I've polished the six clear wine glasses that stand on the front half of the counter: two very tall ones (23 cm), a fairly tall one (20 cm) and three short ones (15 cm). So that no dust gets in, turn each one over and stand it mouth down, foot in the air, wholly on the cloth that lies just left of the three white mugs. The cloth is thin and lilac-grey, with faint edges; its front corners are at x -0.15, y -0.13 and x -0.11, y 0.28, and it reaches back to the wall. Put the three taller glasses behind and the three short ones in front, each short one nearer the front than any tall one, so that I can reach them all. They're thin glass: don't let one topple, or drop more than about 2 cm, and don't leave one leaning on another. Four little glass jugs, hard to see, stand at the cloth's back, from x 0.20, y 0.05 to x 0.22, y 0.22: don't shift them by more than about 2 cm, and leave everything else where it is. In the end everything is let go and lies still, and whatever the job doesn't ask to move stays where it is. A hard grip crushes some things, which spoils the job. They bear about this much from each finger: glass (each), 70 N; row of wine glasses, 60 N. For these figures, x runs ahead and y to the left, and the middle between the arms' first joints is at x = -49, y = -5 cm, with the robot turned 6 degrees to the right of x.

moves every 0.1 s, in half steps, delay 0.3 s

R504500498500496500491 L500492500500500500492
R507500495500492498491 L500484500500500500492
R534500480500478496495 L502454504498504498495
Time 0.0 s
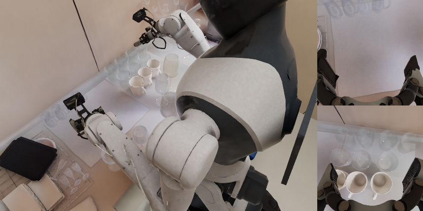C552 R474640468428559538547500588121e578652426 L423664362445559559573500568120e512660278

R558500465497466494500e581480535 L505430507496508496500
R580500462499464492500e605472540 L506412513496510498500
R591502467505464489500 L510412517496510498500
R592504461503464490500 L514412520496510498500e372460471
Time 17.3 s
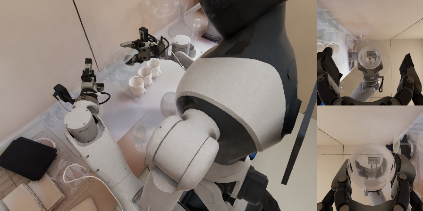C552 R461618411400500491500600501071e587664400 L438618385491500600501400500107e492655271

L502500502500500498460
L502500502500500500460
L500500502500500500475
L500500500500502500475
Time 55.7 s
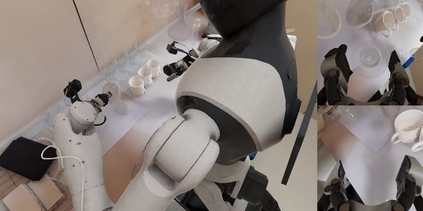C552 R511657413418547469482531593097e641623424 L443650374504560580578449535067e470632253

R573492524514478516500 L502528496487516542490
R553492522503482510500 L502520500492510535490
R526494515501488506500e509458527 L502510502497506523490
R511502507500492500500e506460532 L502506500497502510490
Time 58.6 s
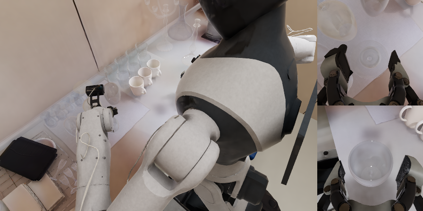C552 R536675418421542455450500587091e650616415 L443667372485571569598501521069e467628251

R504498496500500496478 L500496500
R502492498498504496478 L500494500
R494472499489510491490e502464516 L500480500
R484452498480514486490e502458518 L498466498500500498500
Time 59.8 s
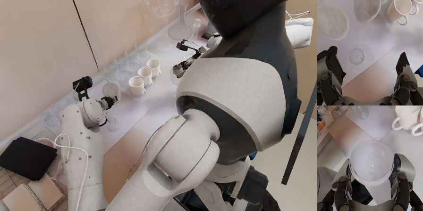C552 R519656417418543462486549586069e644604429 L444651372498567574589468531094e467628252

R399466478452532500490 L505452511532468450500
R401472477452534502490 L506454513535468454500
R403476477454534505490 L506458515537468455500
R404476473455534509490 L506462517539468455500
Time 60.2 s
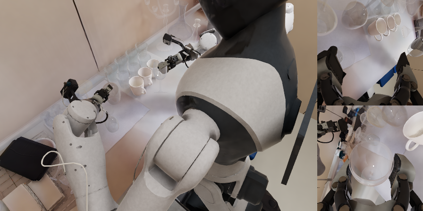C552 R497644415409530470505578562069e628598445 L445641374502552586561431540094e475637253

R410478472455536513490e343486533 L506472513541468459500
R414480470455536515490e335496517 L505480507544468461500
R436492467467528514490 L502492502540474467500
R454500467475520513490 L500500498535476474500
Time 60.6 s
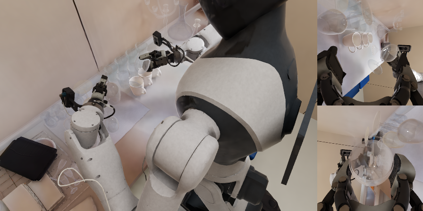C552 R477634416401513490510596527069e603592455 L445633377493527596526408527094e491649258

R475512475485512506490e418502491 L498504498522484483500e574514530
R489516479492506501490e441482491 L504504500511494491500e541508521
R496514482
R496512486
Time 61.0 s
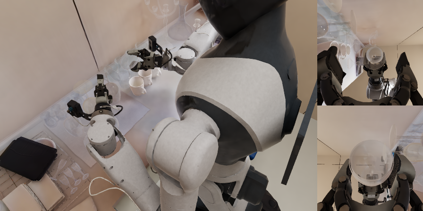C552 R466629414400499510500600502069e581592457 L445631378478503598503400504094e512656265

R497512490
R499514492
R499514492
R499510492
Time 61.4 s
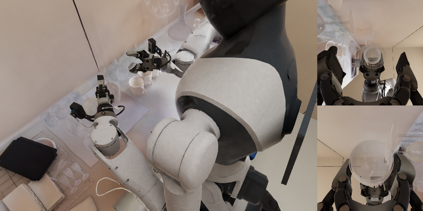C552 R465629413401498511498600500069e575590456 L446631378477500597501400500094e516657267

R500504496
hold
hold
hold
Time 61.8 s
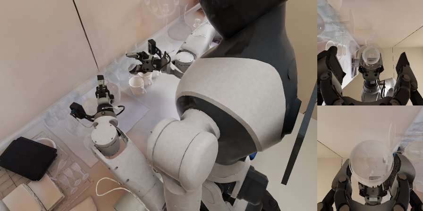C552 R465630412401499511499600500069e574591455 L446631378477500597501400500094e516657267

hold
L506496517
L514492535
L526490551500500500500
L533492561
L530494549
L522496532
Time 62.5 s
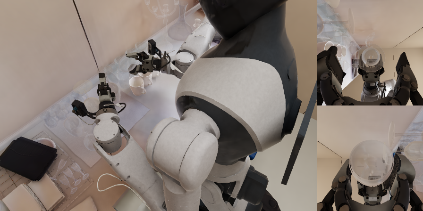C552 R465630412401500511500600500069e574591455 L447631382476501597501400501094e516658269

L510500515
L505498507
hold
hold
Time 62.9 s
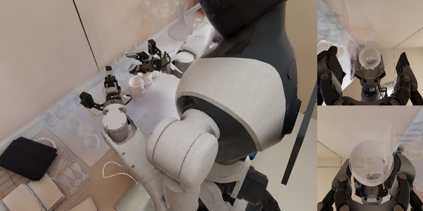C552 R465630412401500511500600500069e574591455 L452630390476501597501400501094e516659274

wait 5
L500500500500500500460
L500500500500500500460
L500500500500500500462
L502498500500500500477
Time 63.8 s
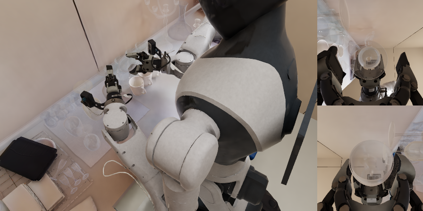C552 R465630412401500511500600500069e574591455 L452629391476500597501400501088e516659274

L502498500500500500477
L500498500500500500477
R500502500500500498524
R500502500500500498524
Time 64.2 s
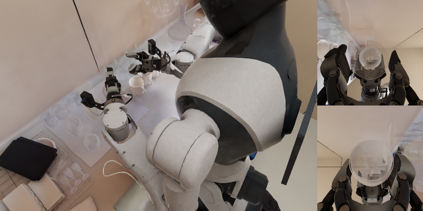C552 R465630412401500512500600500069e574591455 L452630391476501597501400501068e516659274

R506500503500500500519e494476497 L500498496
R513500509e498470496 L497500494
R524500519 L488504479493502505490
R537500528 L478508466485504508490
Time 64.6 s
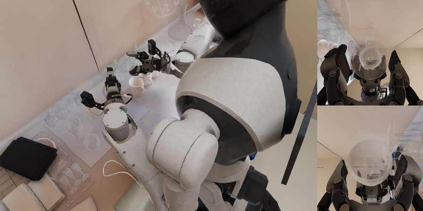C552 R465630412401500512500600500090e574590456 L452630391476501597500400501068e515659274

R545502537 L475518461472510519490
R545502539 L477526462461518529490
R543500539 L488538479456524535490
R543496537 L498546498454526540490
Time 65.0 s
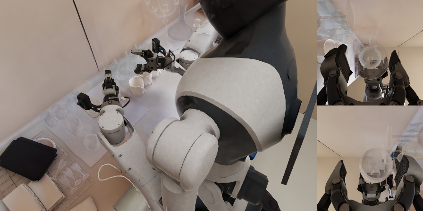C552 R471630415401500511500600500092e580587456 L450631386479508597505401509068e511658270

R534496528 L516548518455528544490
R523496522 L525542527457528545490
R511498509 L534536534459528545490e404458525
R502500504 L534534536461528547490e412460541
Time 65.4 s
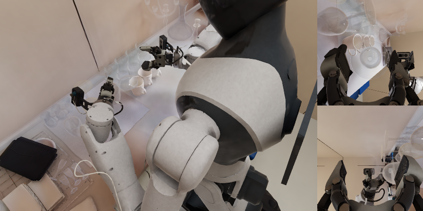C552 R479630422401500511500600500092e592586457 L449640384490534593533413536068e491651262

L535532538466530550490
L532534536468530552490
L528542529468526552490
L521546524472526554490
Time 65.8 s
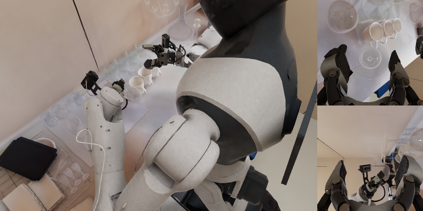C552 R481630423401500511500600500092e597586456 L457648391492558581567442547067e472643267

L512540515477520547490
L507534507481512541490
L500518504489504525490e495498523
L502508502495502511490e504506514
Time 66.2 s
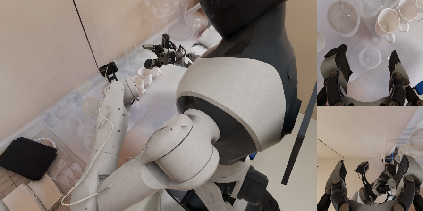C552 R481630423401500511500600500092e597586456 L461656396482569570590483540067e460635276

hold
hold
hold
hold
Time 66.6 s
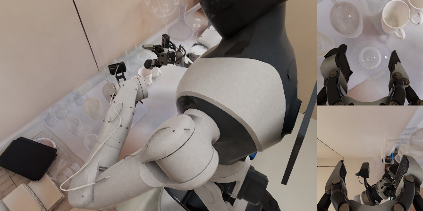C552 R481630423401500511500600500092e597586456 L462660397474570566593500537067e458634281

L498508500
L498512500
L498520500
L498526500
L500528498
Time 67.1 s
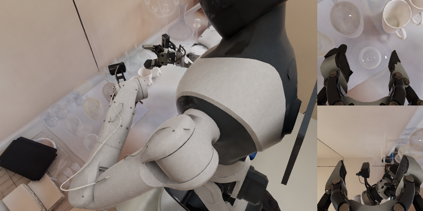C552 R481630423401500511500600500092e597586456 L462661397473571566593500538067e459634281

L500526498
L500518498
L498512498
L498506500e508510499
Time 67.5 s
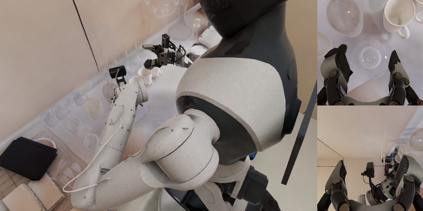C552 R481630423401500511500600500092e597586456 L462665397473570566593500537067e460636280

Le508508499
hold
hold
hold
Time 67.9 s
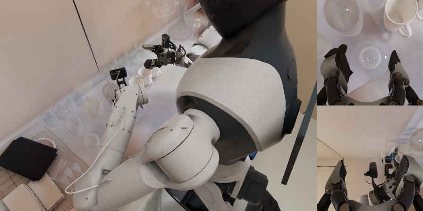C552 R481630423401500511500600500092e597586456 L462667397473570566593501537067e461637279

L498500498500500500523
L498500498500500500523
L500490498500500500518
L500482498
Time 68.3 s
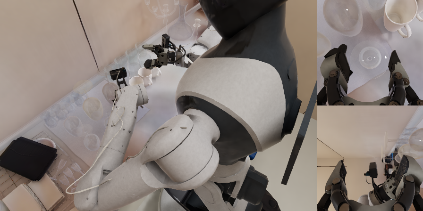C552 R481630423401500511500600500092e597586456 L462667397473570566593500537069e461637279

L503454490
L506430481
L507418477
L511418471
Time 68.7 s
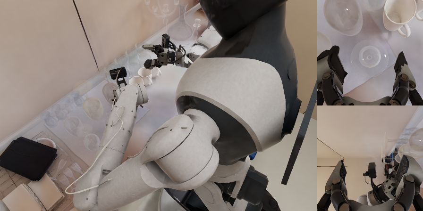C552 R481630423401500511500600500092e597586456 L462665396474571565593500537089e461636279

L510420469
L511420471
L509424477
L508428483
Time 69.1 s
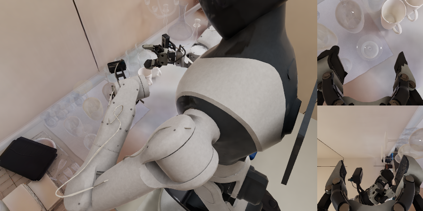C552 R481630423401500511500600500092e597586456 L464651390474571565593500537089e457631278

L503452492
L500474498e480464498
L500490500e485470496
L496494500
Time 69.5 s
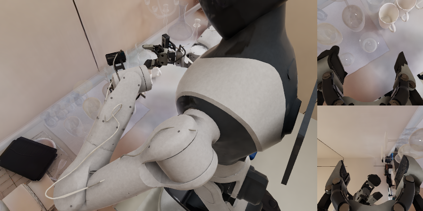C552 R481630423401500511500600500092e597586456 L467637385474571566593500537089e453625279

hold
hold
hold
hold
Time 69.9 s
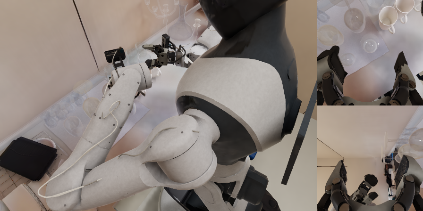C552 R481630423401500511500600500092e597586456 L466635385473570566593500537089e451622278

hold
hold
hold
hold
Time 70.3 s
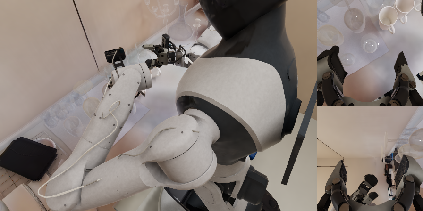C552 R481630423401500511500600500092e597586456 L466635385473570566593500537089e451622278

hold
hold
hold
hold
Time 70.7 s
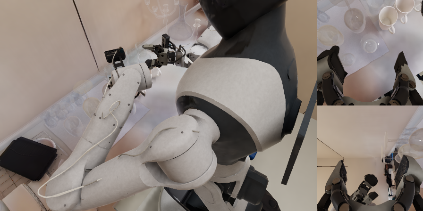C552 R481630423401500511500600500092e597586456 L466635385473570566593500537089e451622278

done
